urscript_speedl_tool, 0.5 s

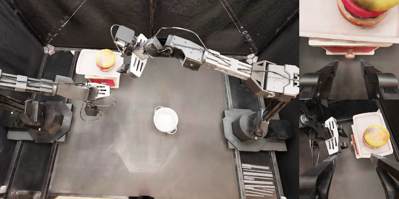R -98 553 364, -75 65 15, 19 0 98, 58. L -232 781 378, 1 86 51, 100 0 -2, 43. Camera 871, 2 93 37, 100 -2 0

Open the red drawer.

speedl(in_tool([0.000, 0.000, 0.000, 0.00, 0.00, 0.00]), a=5) # right
rq_move(0) # right
speedl(in_tool([-0.001, 0.004, 0.067, 0.00, -0.01, 0.00]), a=5) # left
rq_move(92) # left
